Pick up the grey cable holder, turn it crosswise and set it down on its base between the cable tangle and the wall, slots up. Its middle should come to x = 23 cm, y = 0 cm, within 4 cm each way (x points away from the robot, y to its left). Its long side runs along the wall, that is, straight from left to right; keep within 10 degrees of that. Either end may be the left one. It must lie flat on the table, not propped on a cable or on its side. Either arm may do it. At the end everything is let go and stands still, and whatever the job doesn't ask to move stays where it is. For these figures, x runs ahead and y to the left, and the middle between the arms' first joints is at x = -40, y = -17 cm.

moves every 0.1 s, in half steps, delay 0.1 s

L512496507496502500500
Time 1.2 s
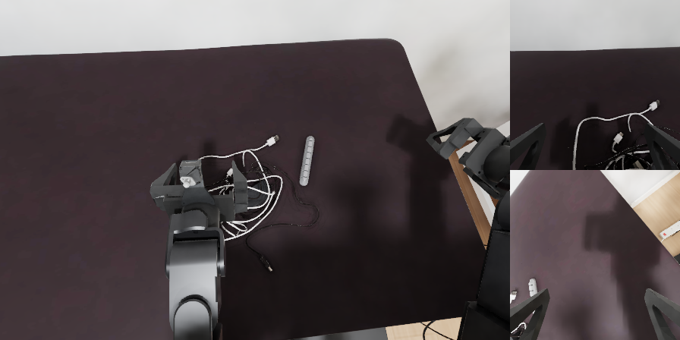C569 R594611299493582557583537457099e590608203 L482611293495536593600501505099e478608173

L521494511490504499500
L549478525486508499491
L570464536484510499492
L602462542480512497487
L620472539472514496492
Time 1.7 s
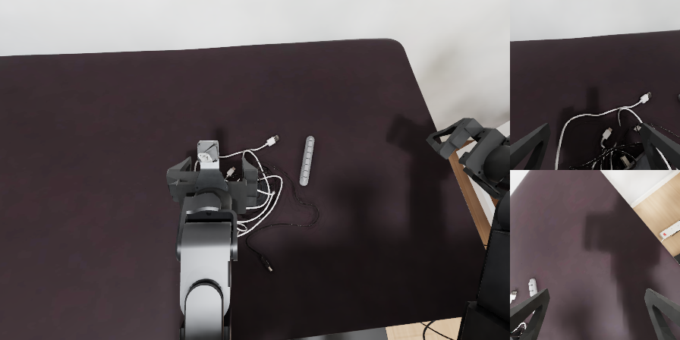C569 R594611299493582557583537457099e590608203 L490611296498551586600503501089e480609181

L630486536468516496487
L628500534466516498491
L621526525462516500487e539484588
L613538521462514502492e529480586
L587552515462514506490
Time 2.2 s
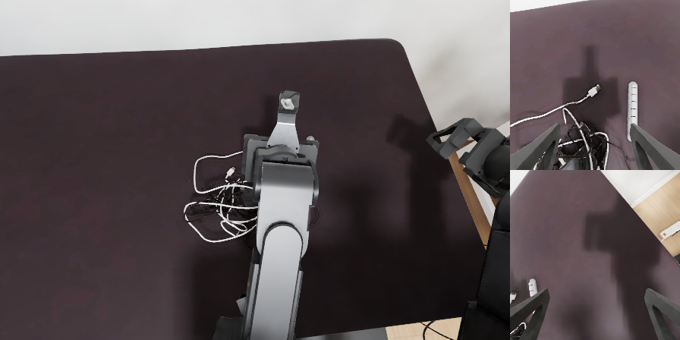C569 R594611299493582557583537457099e590608203 L517612302506576565599501489068e491607202

L579558513464514504494
L562558508468512502492
L548556505472510502495e501480550
L534548504478506503495e487480543
L520540505484508507500
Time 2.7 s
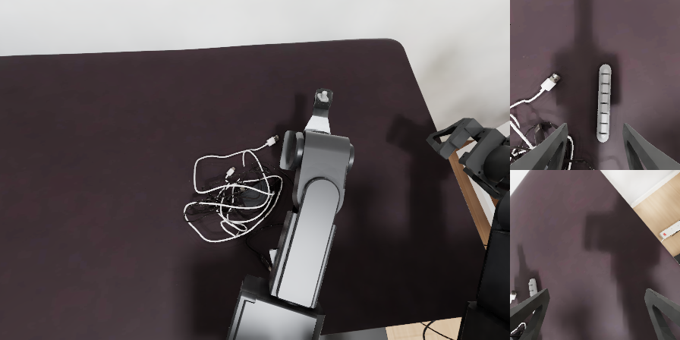C569 R594611299493582557583537457099e590608203 L532624304509590542598499480055e495603215

L498532502486504505500
L494524500490502503500
L496512502e479492515
L496504504e479492515
L488502505
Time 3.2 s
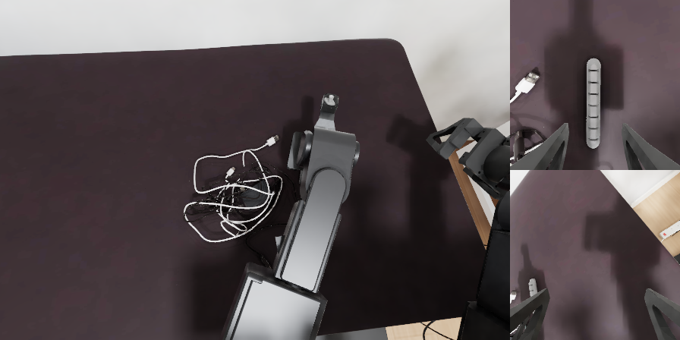C569 R594611299493582557583537457099e590608203 L535629304509593535598499478053e494601219

L492502504
L494502502
L494504502
L494502502
L494504502
L494502502
L494502502
L494502502
L494502502
L494502502
L494502502
L498512506496500504500
L503524510490500503500
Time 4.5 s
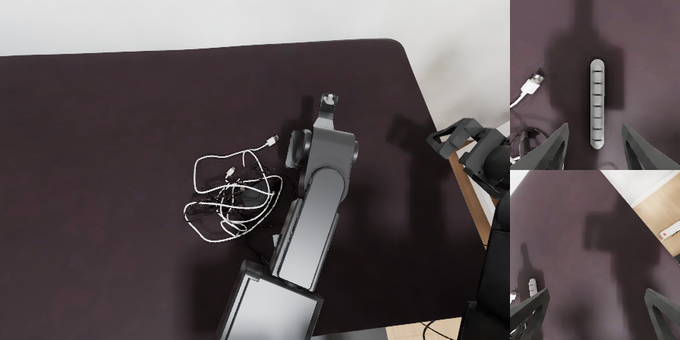C569 R594611299493582557583537457099e590608203 L534629305508593535597500478053e493601220

L509536511484500503495
L518544507480500503495e504476542
L518540503486500501500e498480534
L510528503496504504500
L502522496
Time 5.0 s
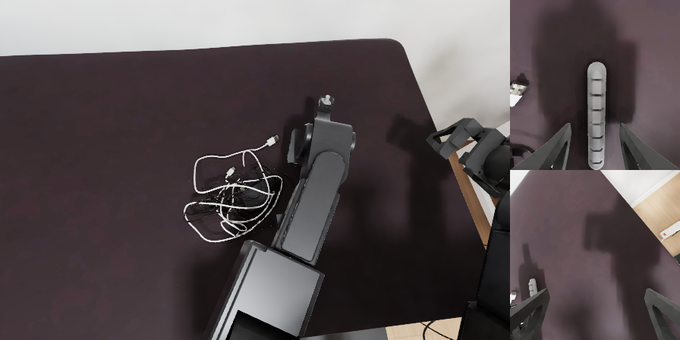C569 R594611299493582557583537457099e590608203 L535637307505597525598501478049e493597227

L502518496
L502512496
L504510496e485492511
L504506496498502500460e485492511
L492502502502502506460
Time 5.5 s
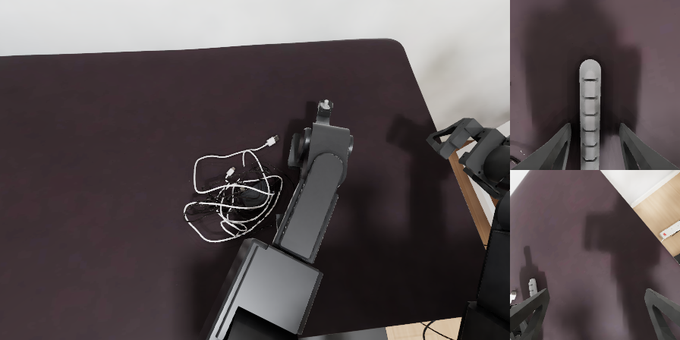C569 R594611299493582557583537457099e590608203 L536640306507597523598498478041e492596228

L496500502500500502466
L498502500500500502482
L498500502500500502483
L500500500500500502483
L500488502
L500474502
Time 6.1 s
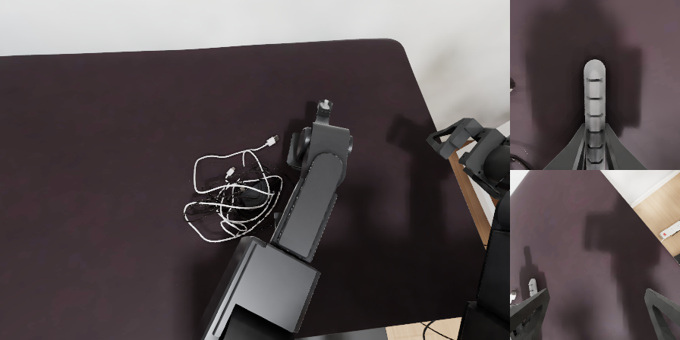C569 R594611299493582557583537457099e590608203 L535640306506597523597500478018e491595229

L500454504
L499438510506502500490e477486519
L493442516508500498490e471482522
L489454515506502500490
L498478506
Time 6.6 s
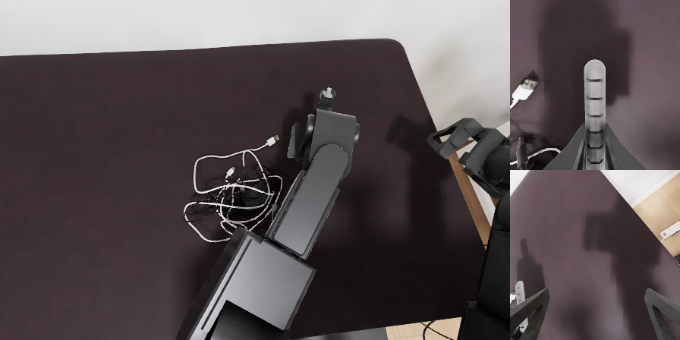C569 R594611299493582557583537457099e590608203 L534631307504597523598501478018e488593232

L506490502
L506492500
L506492502
L506492502
L506492502
L506492500
L506494500
L506494502
L506494502
L504494500
L506496500
L506496500
L506496500
L506496500
L506496500
L504496500
L504496500
L504496500
L504496500
L504498500
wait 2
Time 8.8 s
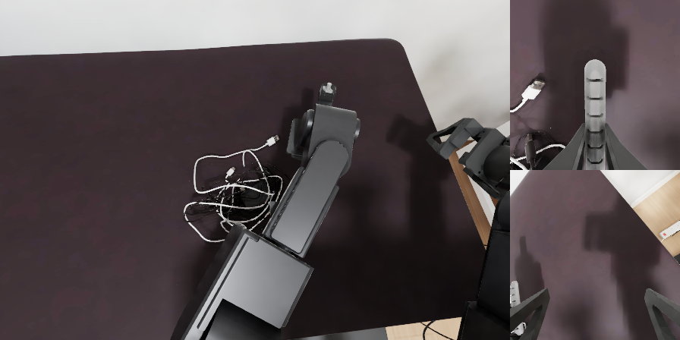C569 R594611299493582557583537457099e590608203 L534629307505597523598501478018e486592233

L499496510502510502490
L497494522502518504490
L477492543504528508490
L457498554503536514490
L431504556503538518490e437438552
L425504556503542516490e433432550
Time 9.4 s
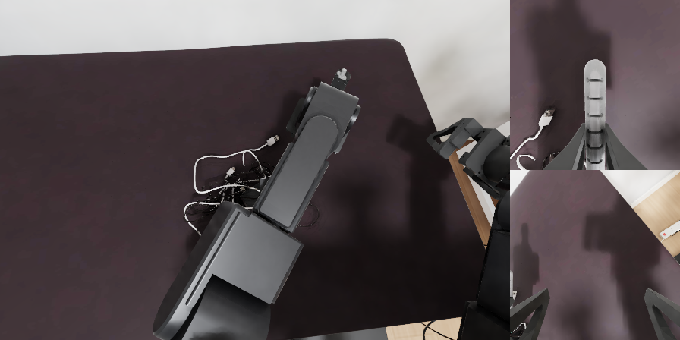C569 R594611299493582557583537457099e590608203 L534626315509596525587505451018e482585240

L403506556509544521490
L401508550507542514490
L395516542505542514490
L389518542505542514490
L386522537507542514490
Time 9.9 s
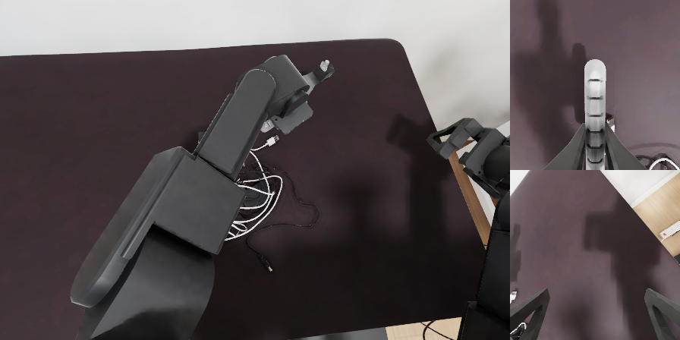C569 R594611299493582557583537457099e590608203 L518625328514594530554518418018e468569250

L382528533509540515490
L390542526509540513490
L401552520509540513490
L427552512503530510490
L450550503501520510490
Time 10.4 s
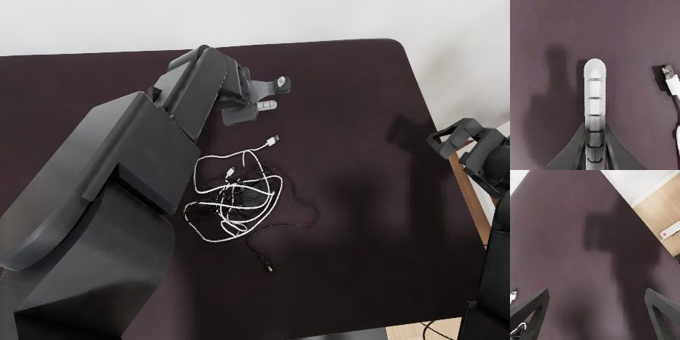C569 R594611299493582557583537457099e590608203 L499631336524591534513532406018e464554257

L474542500502508508490
L506534496
L516524497
L508522494
L500516496
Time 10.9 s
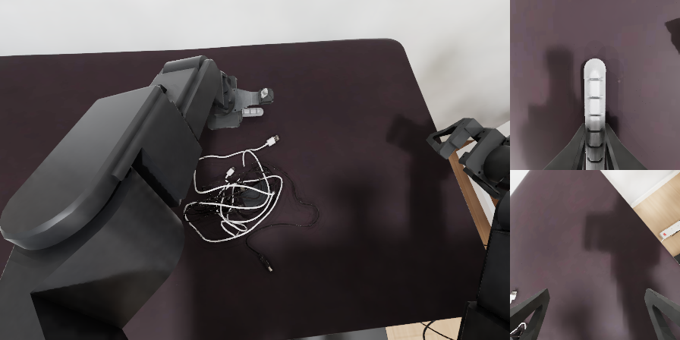C569 R594611299493582557583537457099e590608203 L494637337523591534507534406018e468551260

L500512494
L506512494
L508510494
L508510496
L508510496
L508510494
L508510494
L508510494
L508508496
L508508496
L508510494
L508510494
L508508496
L508510496
L508510494
L508508496498502502519
L508504502498502502519
L508502502498502502522
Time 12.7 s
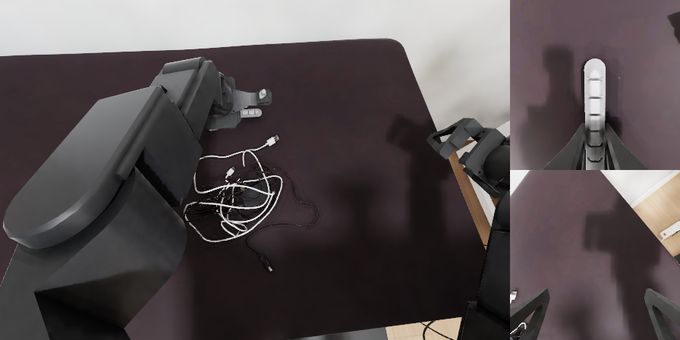C569 R594611299493582557583537457099e590608203 L493638336523591534507533406026e468551260

L508492502500502502509
L502472498500502502510
L502454494500502500507
L489428489502500496512
L473414482504498496509
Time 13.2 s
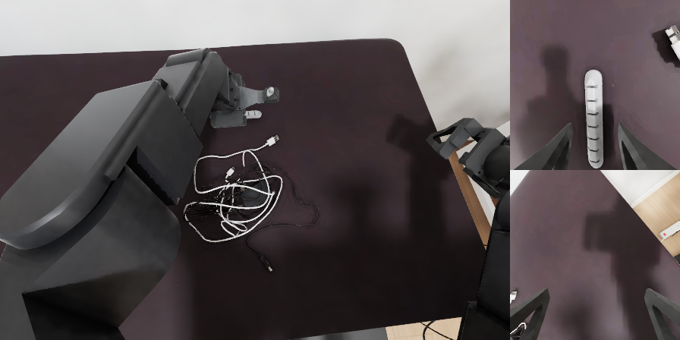C569 R594611299493582557583537457099e590608203 L495633335521593531504531405048e465550259

L477426485506500496505
L491450483
L505478490
L502496494
L492506496
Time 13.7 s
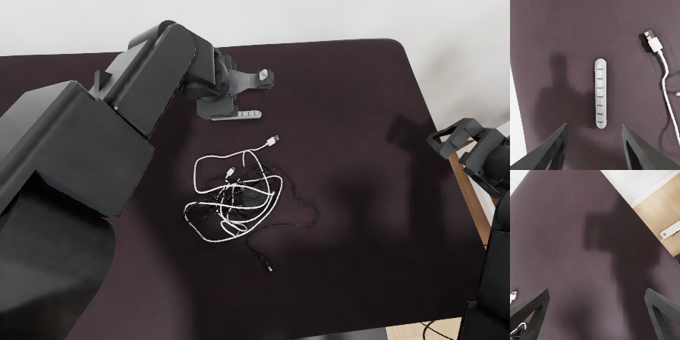C569 R594611299493582557583537457099e590608203 L492619332522592533504533406054e452548253

L492506496
L492506496
L492506496
L492506496
L492506496
L492506496
L492506496
L494506496
L498502498
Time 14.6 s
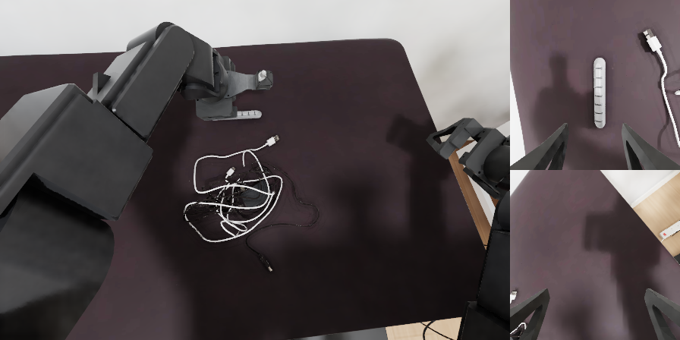C569 R594611299493582557583537457099e590608203 L491620332522592533505533406054e452548253

L498500500
hold
hold
hold
hold
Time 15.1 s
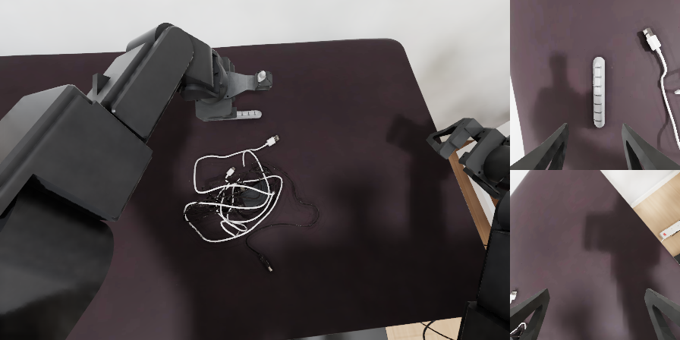C569 R594611299493582557583537457099e590608203 L491620332522592533505533406054e452549253

hold
hold
hold
hold
hold
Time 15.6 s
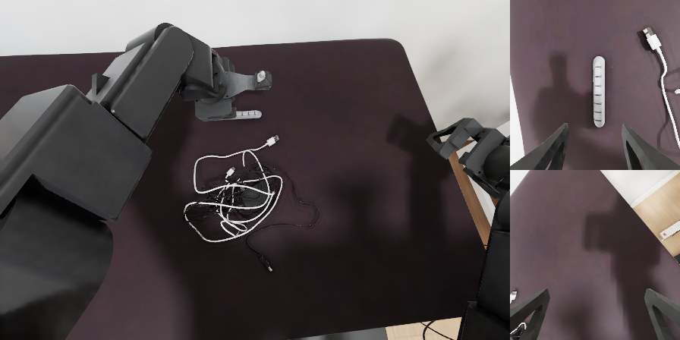C569 R594611299493582557583537457099e590608203 L491620332522592533505533406054e452549253

hold
hold
hold
hold
hold
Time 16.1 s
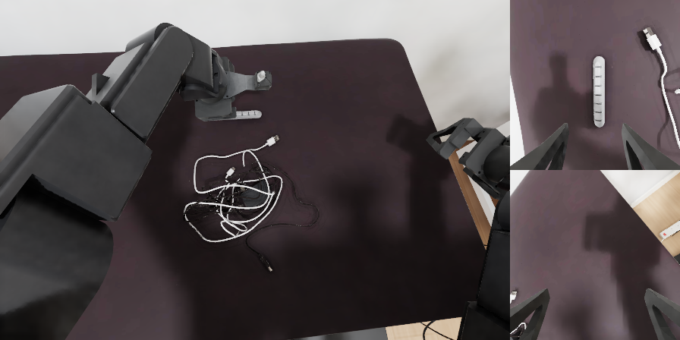C569 R594611299493582557583537457099e590608203 L491620332522592533505533406054e452549253

done
